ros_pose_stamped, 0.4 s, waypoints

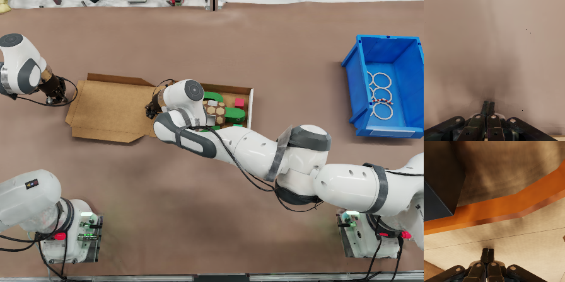R 442 284 19, 24 59 -77, -93 38 0, 1. L 484 638 14, 0 0 -100, 99 -14 0, 0. Camera -96 21 1036, 36 0 -93, -1 -100 0
right_pose: {position: {x: 0.4417, y: 0.2836, z: 0.0186}, orientation: {x: -0.524, y: 0.781, z: 0.190, w: 0.283}}
right_gripper: {position: 0.0007}
left_pose: {position: {x: 0.4844, y: 0.6383, z: 0.0139}, orientation: {x: -0.754, y: -0.657, z: 0.002, w: 0.001}}
left_gripper: {position: 0.0000}

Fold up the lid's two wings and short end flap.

right_pose: {position: {x: 0.4388, y: 0.2778, z: 0.0066}, orientation: {x: -0.526, y: 0.785, z: 0.184, w: 0.270}}
right_gripper: {position: 0.0002}
left_pose: {position: {x: 0.4825, y: 0.6223, z: 0.0152}, orientation: {x: -0.751, y: -0.660, z: 0.001, w: 0.003}}
left_gripper: {position: 0.0002}
